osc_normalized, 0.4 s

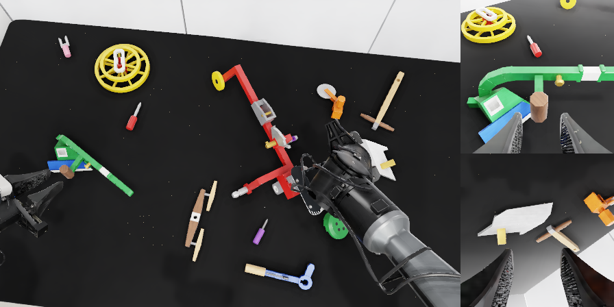R 387 -199 106, 50 -32 -80, 80 52 30, 36. L 298 325 90, 72 -48 -50, -55 -83 0, 29. Camera 103 -8 800, 36 3 -93, 9 -100 0

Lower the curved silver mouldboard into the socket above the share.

[0.061, -0.168, -0.107, -0.060, 0.132, -0.108, 0.27, 0.000, 0.000, 0.000, 0.000, 0.000, 0.000, 0.42]
